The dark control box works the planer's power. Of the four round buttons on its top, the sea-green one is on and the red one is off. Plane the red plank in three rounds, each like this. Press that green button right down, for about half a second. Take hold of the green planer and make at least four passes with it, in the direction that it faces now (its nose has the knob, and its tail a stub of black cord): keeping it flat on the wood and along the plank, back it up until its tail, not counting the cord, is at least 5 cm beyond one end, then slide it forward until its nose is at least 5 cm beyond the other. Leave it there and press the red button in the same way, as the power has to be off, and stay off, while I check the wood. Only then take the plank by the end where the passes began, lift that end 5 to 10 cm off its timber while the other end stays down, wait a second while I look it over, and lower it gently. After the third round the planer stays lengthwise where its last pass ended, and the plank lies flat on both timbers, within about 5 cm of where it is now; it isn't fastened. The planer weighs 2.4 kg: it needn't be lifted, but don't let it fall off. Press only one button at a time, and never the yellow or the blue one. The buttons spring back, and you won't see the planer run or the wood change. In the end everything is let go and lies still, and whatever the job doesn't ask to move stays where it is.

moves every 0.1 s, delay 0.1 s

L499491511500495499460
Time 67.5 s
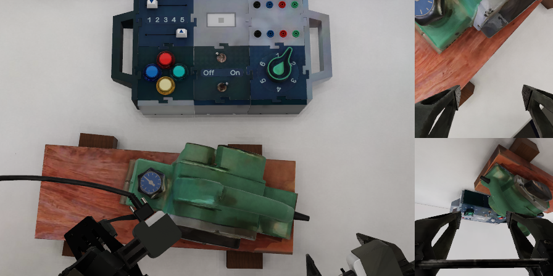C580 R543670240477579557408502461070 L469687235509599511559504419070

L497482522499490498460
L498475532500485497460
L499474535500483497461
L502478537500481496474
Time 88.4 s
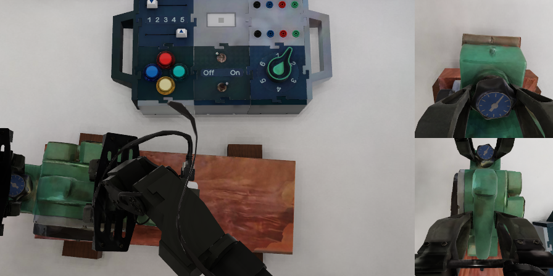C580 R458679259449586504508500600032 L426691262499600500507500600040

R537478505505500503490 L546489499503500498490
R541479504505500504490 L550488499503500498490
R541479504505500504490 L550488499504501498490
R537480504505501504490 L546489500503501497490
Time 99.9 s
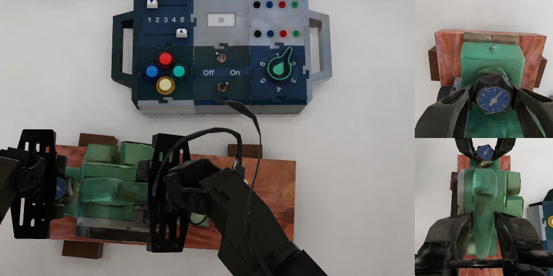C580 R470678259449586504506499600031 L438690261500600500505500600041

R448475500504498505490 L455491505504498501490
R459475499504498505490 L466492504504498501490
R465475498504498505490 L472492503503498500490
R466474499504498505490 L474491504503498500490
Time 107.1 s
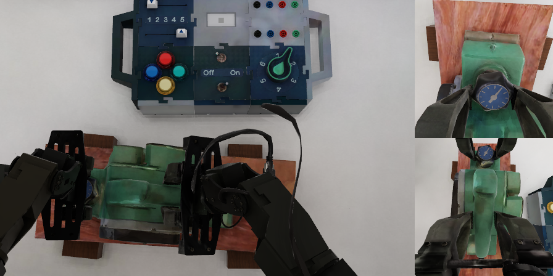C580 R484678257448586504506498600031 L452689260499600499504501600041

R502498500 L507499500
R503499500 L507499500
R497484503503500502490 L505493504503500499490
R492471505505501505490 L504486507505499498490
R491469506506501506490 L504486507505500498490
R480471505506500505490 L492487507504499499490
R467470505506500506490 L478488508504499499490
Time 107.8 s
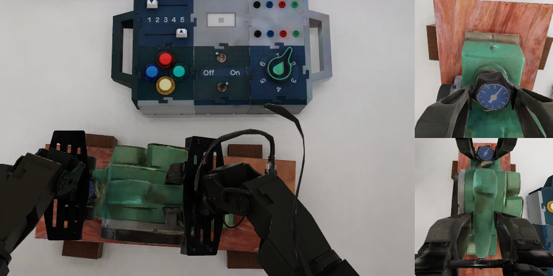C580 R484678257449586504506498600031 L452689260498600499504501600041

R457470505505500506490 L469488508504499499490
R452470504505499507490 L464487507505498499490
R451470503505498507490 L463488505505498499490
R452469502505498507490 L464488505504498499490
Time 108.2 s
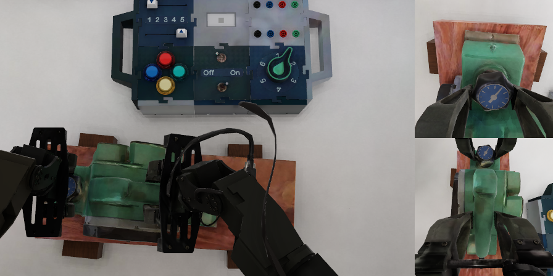C580 R474678258449586505506498600031 L442689261499600500504500600041

R452470501505499506490 L463487505504499500490
R452470501505498506490 L464487505505499500490
R451469499505498507490 L463488504504498500490
R455469499505498507490 L466487504505498500490
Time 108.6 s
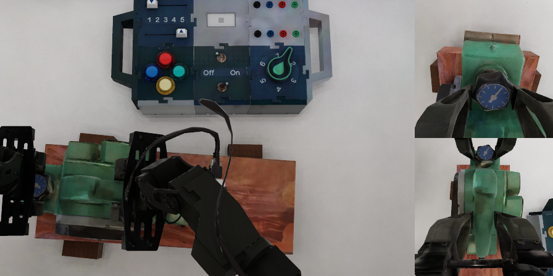C580 R463678259449586505507499600031 L431689262499600500504500600041

R463469498505498507490 L475487504505499500490
R476475498504498505490 L486490502503499500490
R486480498503498503490 L495493501
R490483497502498503490 L499494500502499499490
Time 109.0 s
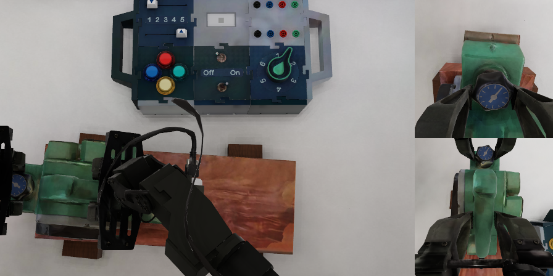C580 R458678259449586504506499600031 L426689262499600500503500600041

R491487497502498502490 L499496499
R492488498502499502490 L499497498501500499490
R493490497 L499497498
R494492498502498501490 L499498498
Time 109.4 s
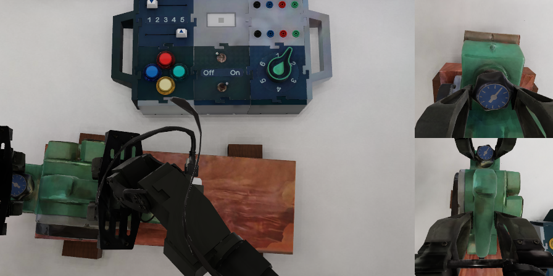C580 R458678259450586504506499600031 L426689262499600500503500600041

R494494497 L500499497500500499490
R495496497501499501490 L500500496
R496498498501499500490 L501501496
R496498497 L501501496
R496497498 L501500497
R496496498 L501500497
R496496497 L501500497
R495496497 L501501496
R496497497 L501501496
R496497497 L501500497
R496497497 L501500497
R495496498 L501501496
R496497497 L501500496
R496496498 L501500497
R496497498 L501500497
R496496498 L501500497
R496485503503499503490 L505493500502500499490
R496474506505500506490 L509485505504501498490
R506475507505501506490 L518486504504501498490
R516477506504501505490 L528487502504501498490
R528477505504501504490 L540486501504501498490
R534478504504501504490 L547487500504501498490
R537477503504501505490 L550487500504502497490
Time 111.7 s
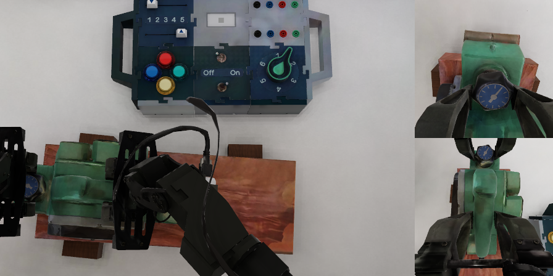C580 R466678259449586504505498600031 L434689261499600500502500600041

R539478503505502505490 L552487499504502497490
R529478504505502505490 L543487501503503497490
R530479504504502505490 L543487501503503498490
R532479503505502505490 L546488500503502498490
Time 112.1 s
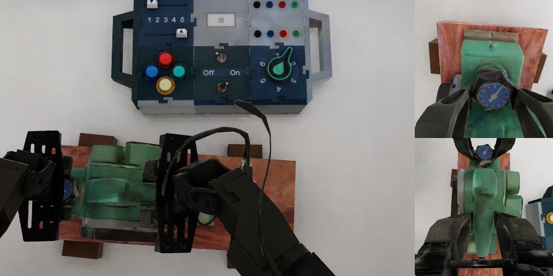C580 R478677258449586504505498600031 L446688260499600501502499600041

R528480503505501504490 L541489501503502498490
R530480504504502504490 L543490500503502497490
R532480503505502504490 L546489500503502497490
R527480503505502504490 L541489500503502497490
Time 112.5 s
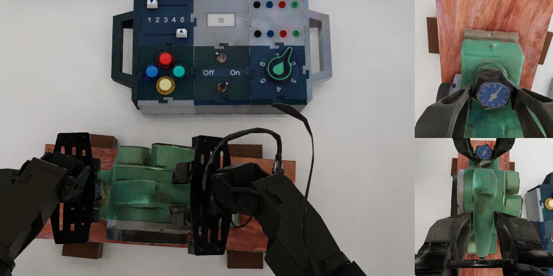C580 R490677257449586505505497600031 L458688259499600501502499600041

R529481503505501504490 L543489500502502498490
R533483502504501504490 L545488499502502498490
R528483503504501504490 L541489499502502497490
R529484502504501504490 L542488499503502497490
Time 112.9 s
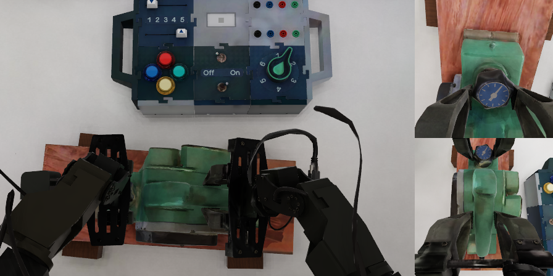C580 R502678257449586505505497600031 L469688258499600500501500600041

R533485501504501503490 L545487499503502497490
R529485502504502503490 L541487499503502497490
R530486501504502503490 L542487499503503497490
R533487501504501502490 L546486498503503497490
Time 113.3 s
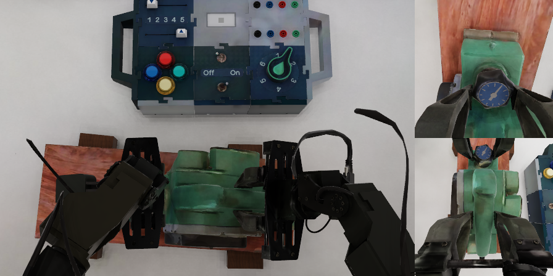C580 R512678256449586505506497600031 L480688257499600500501500600041

R529487502504501502490 L541486499503502497490
R530488501504501502490 L541487497502502497490
R532489500503501502490 L543485498503503497490
R532490500503501502490 L543486497503503497490
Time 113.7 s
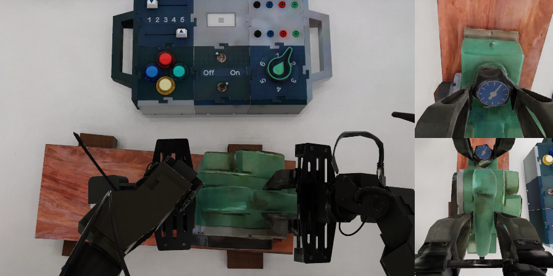C580 R524678255449586505506497600031 L492688257499600500501500600041

R528490500504501502490 L539486497503503497490
R504488501503500503490 L512487503502501498490
R482487501503499503490 L488489507502500500490
R476486501503498504490 L482489508
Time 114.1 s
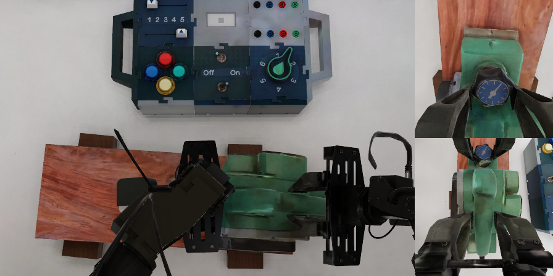C580 R529678254449586506506497600031 L498688256499600500502500600040

R465485503504498504490 L472488509
R457484506504499504490 L464487509503499499490
R449484507504498504490 L455487511503499499490
R446482509505498505490 L453488510503499499490
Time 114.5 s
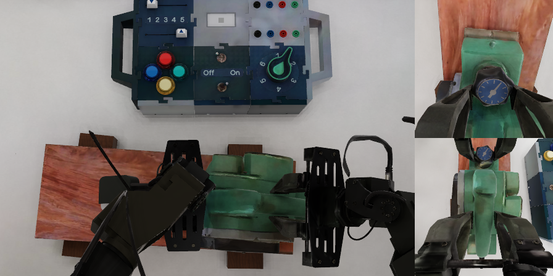C580 R520678254449586505506498600031 L488688257499600499503501600040

R455482508505498505490 L462489509503499499490
R455482507505499504490 L462489509503499499490
R451480507505499504490 L459490508503499499490
R455479507505499505490 L462489508503499499490
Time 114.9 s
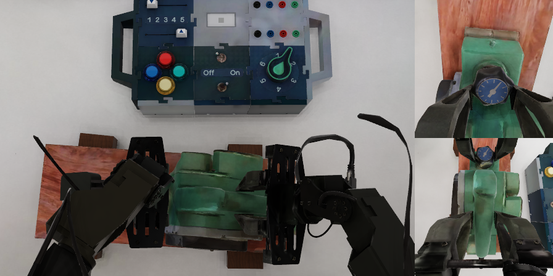C580 R507678255449586505507498600031 L476688258499600500503501600040

R454479507505498505490 L461490508504499499490
R452478508505498505490 L458491508504499499490
R456478507504499505490 L463490508504499500490
R454478506504499505490 L461491507503499500490
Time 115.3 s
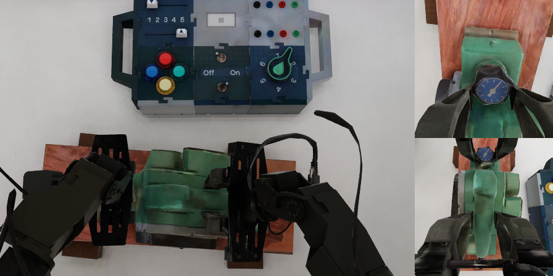C580 R495677256449586505506497600032 L464688259500600500502500600040

R451478506504499505490 L458492508503499500490
R456478505504499506490 L462491507503500500490
R453477505505499506490 L460491506503500500490
R451477505505499505490 L458492507503499500490
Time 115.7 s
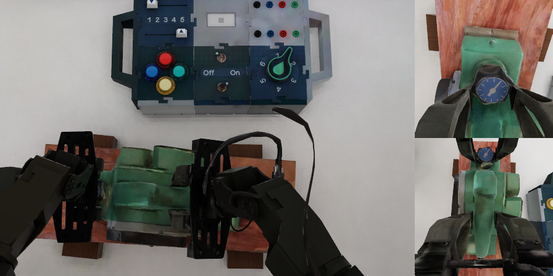C580 R484677257448586505506498600032 L453688260500600501502499600039

R456478505505498505490 L461492507503499501490
R454476504504498506490 L460492506503499501490
R451476504504498506490 L457492506503499501490
R455476502504499506490 L461492505503500501490
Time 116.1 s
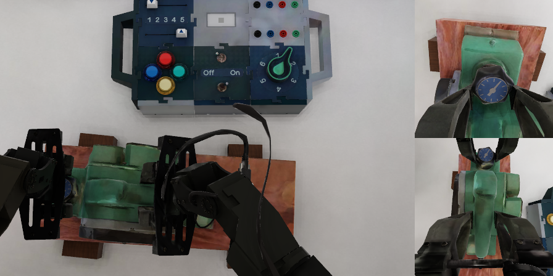C580 R472677258448585505506498600032 L441688261500600501502499600039

R455476502504499506490 L461492504503500501490
R455476502504498505490 L460492505503499501490
R464476502504499505490 L469492504503499501490
R467476500504498505490 L473491504503500501490
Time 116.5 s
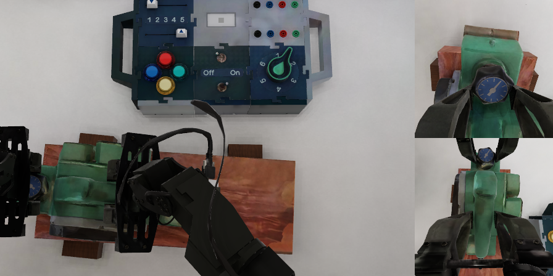C580 R461677259448585505506498600032 L430688262500600501502499600039

R468475500504498505490 L474491504503500501490
R473475500504499506490 L478491503503500501490
R484482499503499504490 L488494501
R492486499502499503490 L495496500501501501490
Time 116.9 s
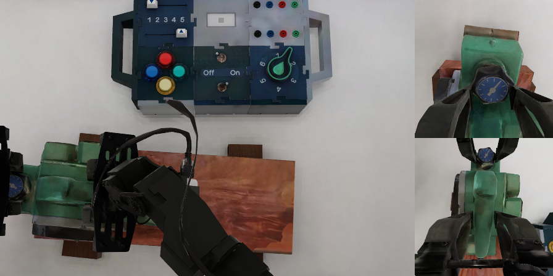C580 R456677259448585505505498600032 L426688262500600501501499600039

R494490500502499502490 L496498499
R495493500501499502490 L496499499500500500490
R496495499 L497500499
R496497499500499501490 L497501498
R497498499 L498502498499501501490
R498500500500499500490 L497503497
R499502500 L498503497
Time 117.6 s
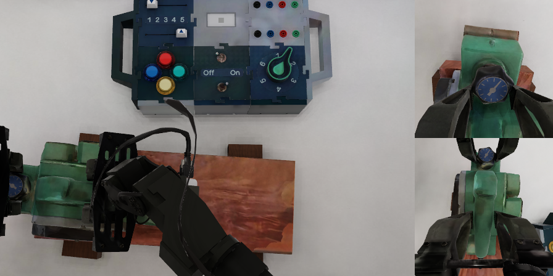C580 R456677259449586504505498600032 L426688262500600501501499600039

R500504500500499499490 L498504496498501500490
R500504500 L498504496
R499503499 L498504496
R499503499 L498504496
